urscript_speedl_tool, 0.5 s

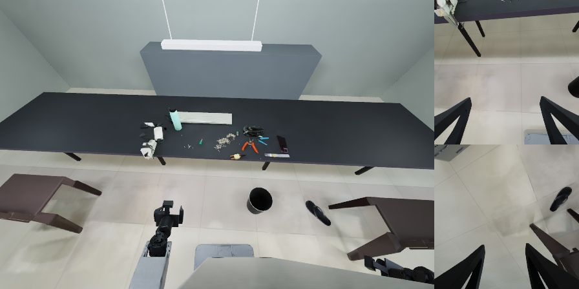R 715 844 -95, 0 100 -1, 50 0 87, 50. L -237 780 170, -7 63 78, 99 13 -1, 89. Base. Camera 916, 0 80 60, 100 0 0

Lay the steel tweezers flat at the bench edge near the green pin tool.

speedl(in_tool([0.000, 0.000, 0.000, 0.00, 0.00, 0.00]), a=5) # right
rq_move(110) # right
speedl(in_tool([0.000, 0.000, 0.000, 0.00, 0.00, 0.00]), a=5) # left
rq_move(2) # left
set_base([0.048, 0.005, 0.054])
